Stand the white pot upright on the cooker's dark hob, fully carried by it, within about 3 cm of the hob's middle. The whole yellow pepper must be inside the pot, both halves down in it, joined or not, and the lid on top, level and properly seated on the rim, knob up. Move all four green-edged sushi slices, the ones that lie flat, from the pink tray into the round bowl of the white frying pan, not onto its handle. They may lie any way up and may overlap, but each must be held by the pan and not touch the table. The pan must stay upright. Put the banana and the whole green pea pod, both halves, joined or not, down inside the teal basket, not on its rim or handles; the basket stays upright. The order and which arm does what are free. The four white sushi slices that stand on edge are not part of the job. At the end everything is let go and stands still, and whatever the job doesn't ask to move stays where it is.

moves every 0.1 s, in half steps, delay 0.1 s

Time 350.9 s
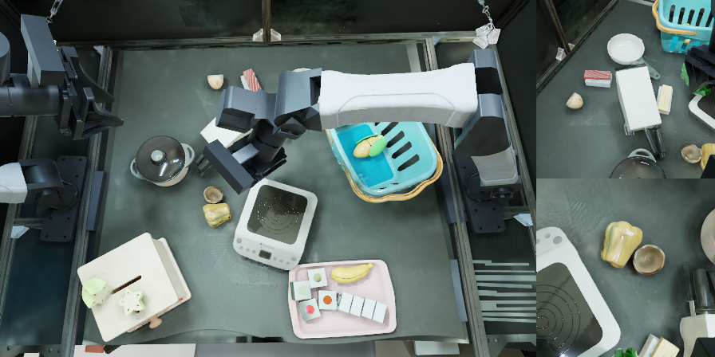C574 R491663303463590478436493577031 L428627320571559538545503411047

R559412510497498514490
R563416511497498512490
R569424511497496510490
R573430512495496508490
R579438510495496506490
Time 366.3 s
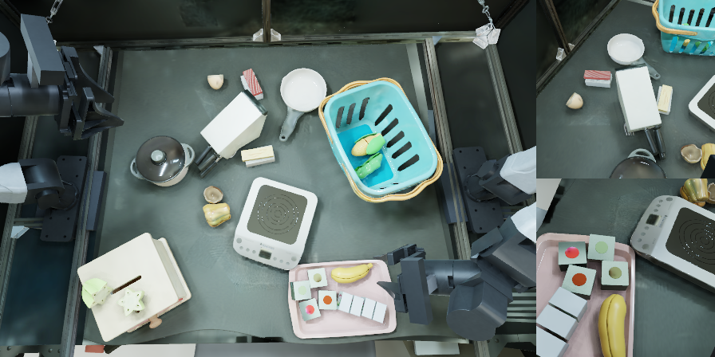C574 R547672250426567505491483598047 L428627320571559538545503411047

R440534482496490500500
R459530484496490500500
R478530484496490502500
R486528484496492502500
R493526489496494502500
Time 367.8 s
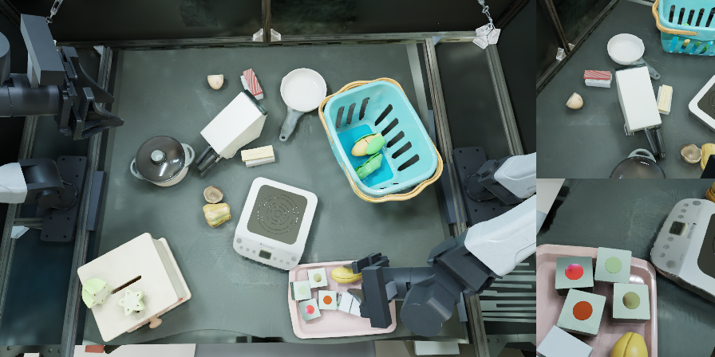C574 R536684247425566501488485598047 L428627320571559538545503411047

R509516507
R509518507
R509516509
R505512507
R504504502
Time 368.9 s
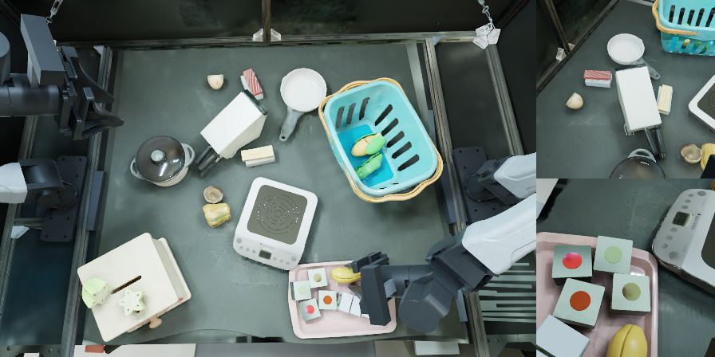C574 R537686248426567500486484598040 L428627320571559538545503411047

R500500500500500500487
R500500500500500500487
R500500500500502500487
R500500500500502500487
R500500500500502500487
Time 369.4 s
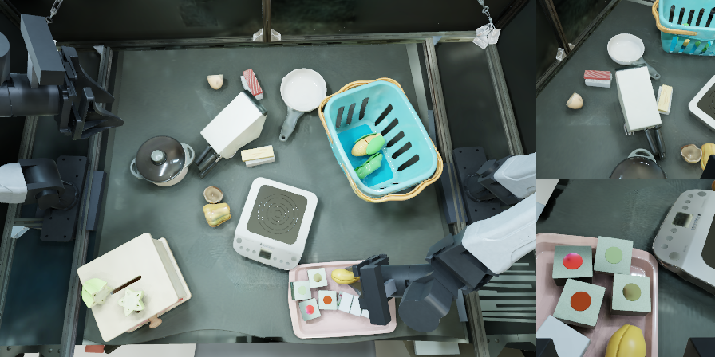C574 R537686247426567500486485598027 L428627320571559538545503411047

R500500500500500500487
R500498500500500500493
R500486500500500500493
R500474500500502500493
R500450502
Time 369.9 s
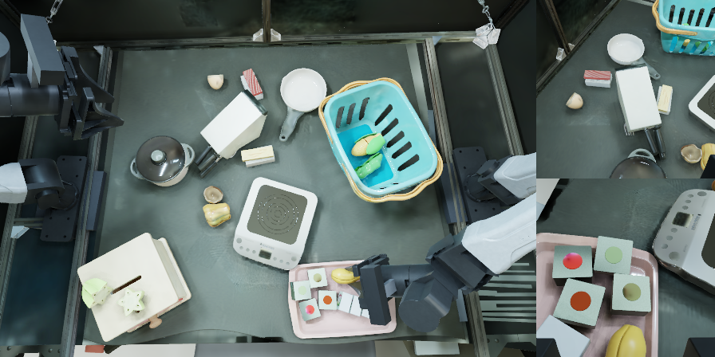C574 R537686248426567500486485598026 L428627320571559538545503411047

R500426502
R503406508498502498490
R506398517499500492490
R515406534501500486490
R523420551502500482490
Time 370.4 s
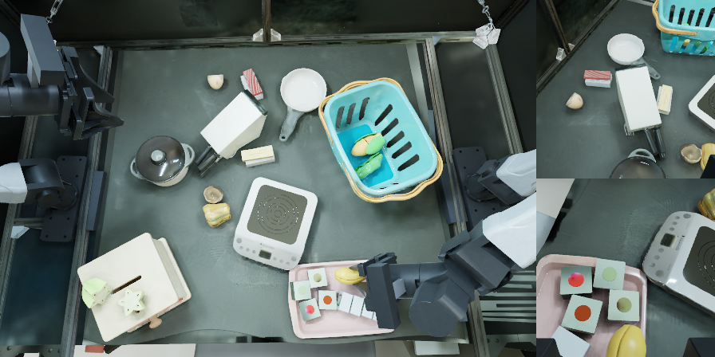C574 R537672248426568500487486598026 L428627320571559538545503411047

R528432563504498482490
R529436567504494484490
R523438569501494486490
R519434566499492490490
R517436566499492490490
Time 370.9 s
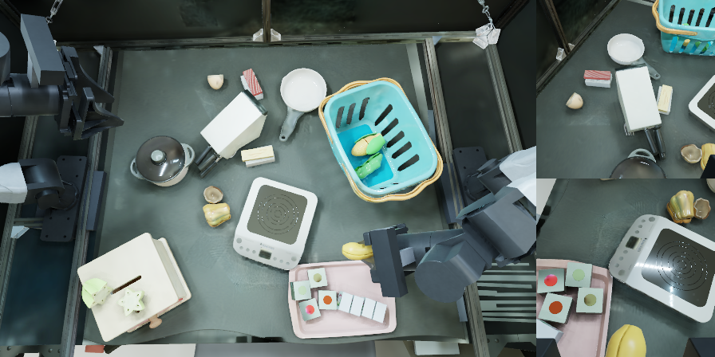C574 R539659260432573501488488599026 L428627320571559538545503411047

R517440568499490492490
R517444568497490492490
R519448570497490492490
R519450570497490494490
R517454570497488494490
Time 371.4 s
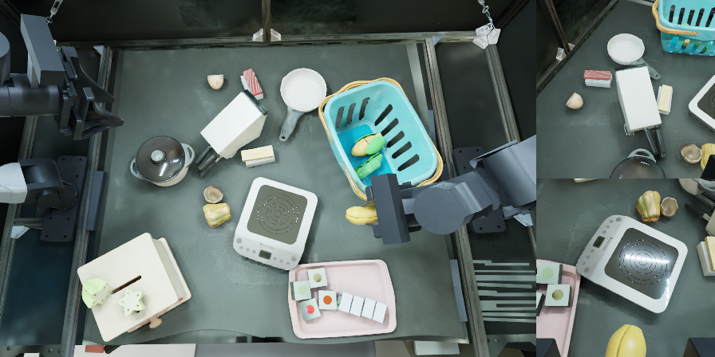C574 R540649276435576500489491599026 L428627320571559538545503411047

R517458572497488494490
R515462572496488496490
R515468572496486496490
R515474570496486498490
R513480570498486498490
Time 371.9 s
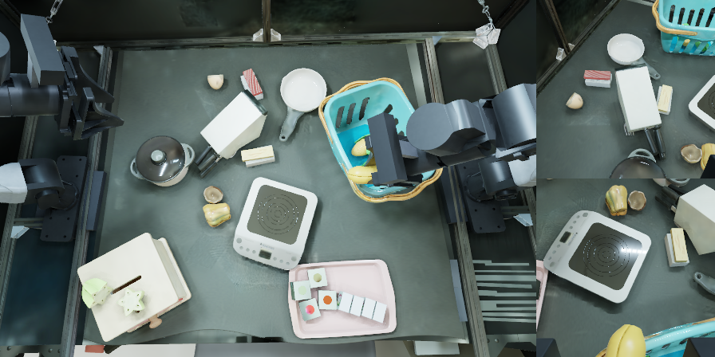C574 R541644293438579499491494599026 L428627320571559538545503411047

R509484569498488500490
R507492569498488500490
R503500571498490498490
R501510568500490498490
R499514568500490498490
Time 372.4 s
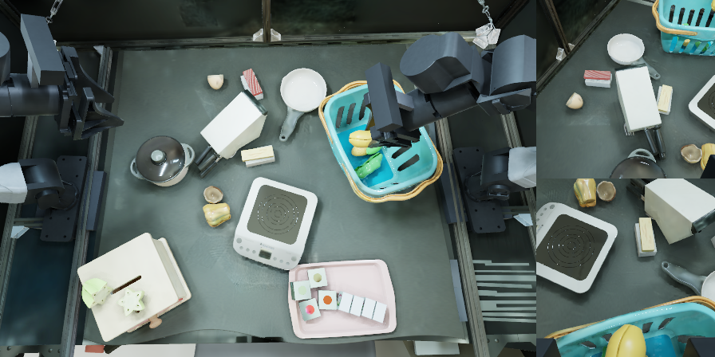C574 R542644311440580499493496600026 L428627320571559538545503411047

R499522564500492500490
R497530564500496500490
R494542554500496500490
R493556546500498500490
R495574530498496498490
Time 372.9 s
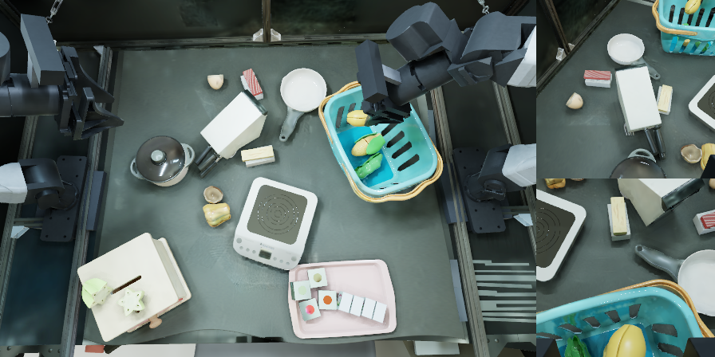C574 R544652324444583498495499600026 L428627320571559538545503411047

R498580522498498498490
R493574513500496500490
R489562511
R485548511503498506490
R483524510503498508490
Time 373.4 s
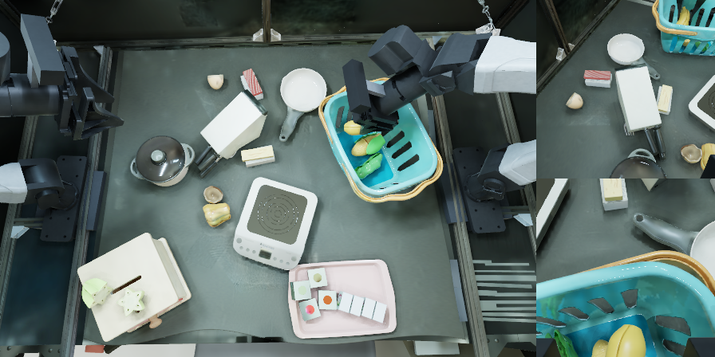C574 R546669326450587495495503600026 L428627320571559538545503411047

R483518510503498508490
R485518509503498508490
R489524507503498506490
R494524503
R493516505
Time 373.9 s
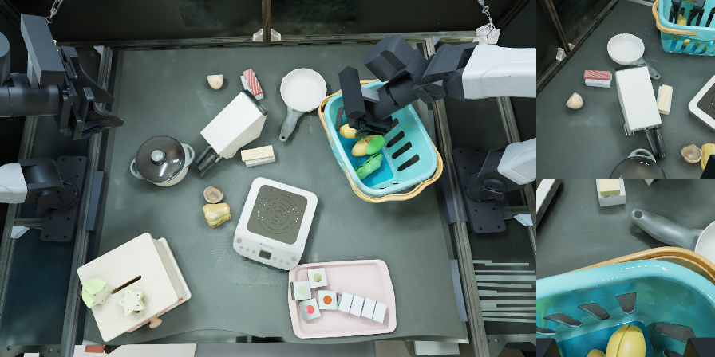C574 R545674327449586496495502600026 L428627320571559538545503411047

R491512505503498506490
R491514505503498506490
R493518505
R494516503
R494510503
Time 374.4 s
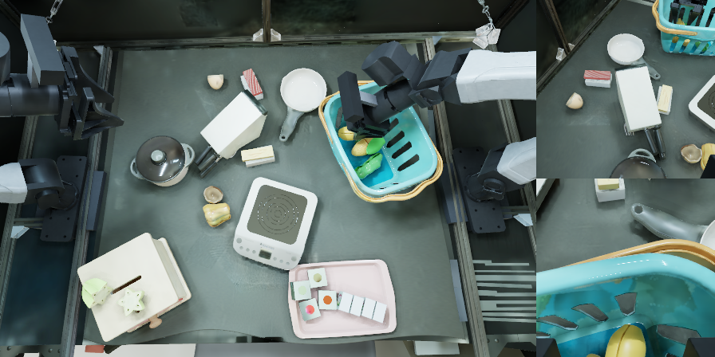C574 R545677327448586496495502600026 L428627320571559538545503411047

R494502503
R494500503
R496500504
R496500502
hold
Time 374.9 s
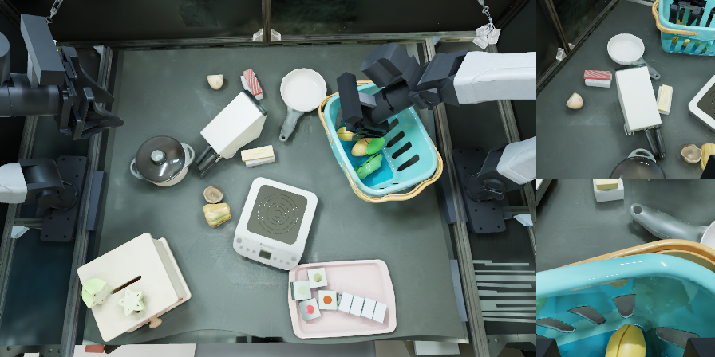C574 R544678327448585496495501600026 L428627320571559538545503411047

hold
hold
hold
hold
hold
R502500500498500500518
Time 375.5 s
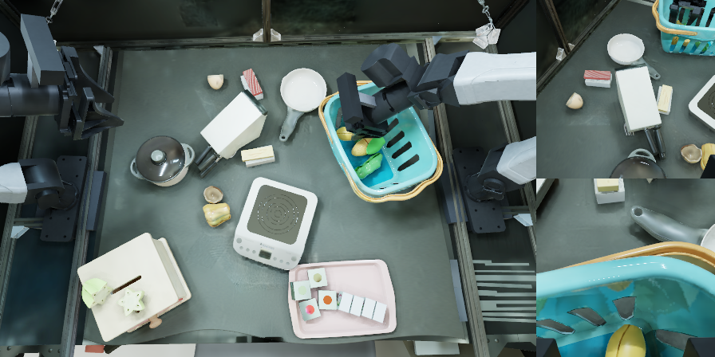C574 R544678328447585496494501600026 L428627320571559538545503411047

R502500500498500500518
R502500500500500500514
hold
hold
hold
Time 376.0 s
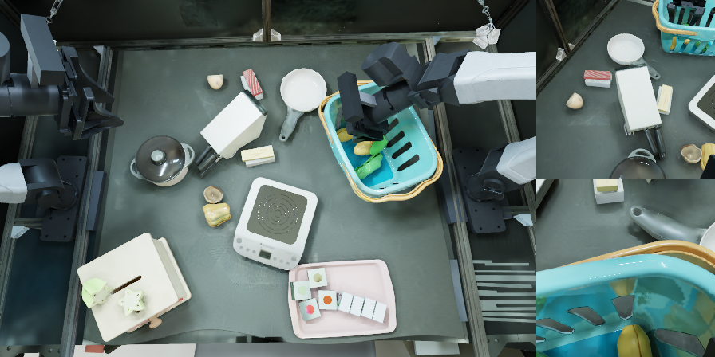C574 R544678328446584496494501600043 L428627320571559538545503411047

hold
R500488500
R500476500
R502448500
R500420500500502500500
R502398498500502498500
R509396493499504494500
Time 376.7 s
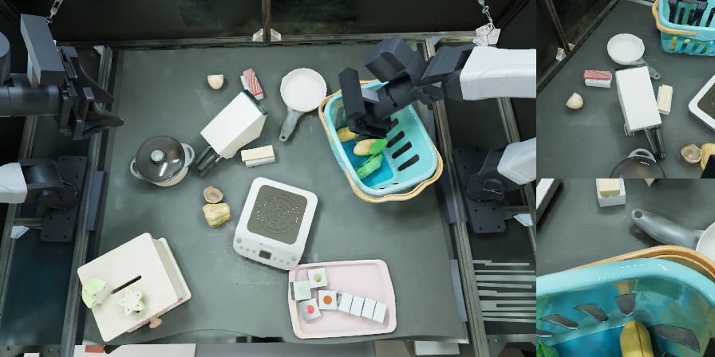C574 R544672328447585496494502600043 L428627320571559538545503411047

R521412472496508483500
R531428453495512473500
R525440432495514471500
R520446424496514476500
R518452423498516482500
